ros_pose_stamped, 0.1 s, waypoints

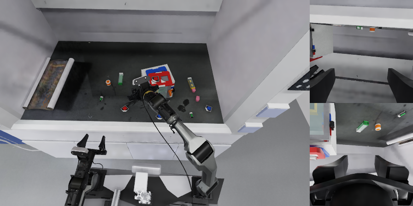R 424 73 217, 69 48 -54, -53 84 7, 52. L 187 282 90, 99 -8 -8, 7 100 -7, 86. Camera -86 -37 940, 51 2 -86, 6 -100 1
right_pose: {position: {x: 0.4236, y: 0.0725, z: 0.2168}, orientation: {x: -0.228, y: 0.848, z: 0.164, w: 0.450}}
right_gripper: {position: 0.0520}
left_pose: {position: {x: 0.1866, y: 0.2824, z: 0.0901}, orientation: {x: 0.004, y: 0.733, z: -0.049, w: 0.678}}
left_gripper: {position: 0.0858}

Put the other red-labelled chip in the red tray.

right_pose: {position: {x: 0.4167, y: 0.1114, z: 0.1900}, orientation: {x: -0.278, y: 0.824, z: 0.204, w: 0.450}}
right_gripper: {position: 0.0526}
left_pose: {position: {x: 0.1867, y: 0.2824, z: 0.0900}, orientation: {x: 0.004, y: 0.733, z: -0.049, w: 0.678}}
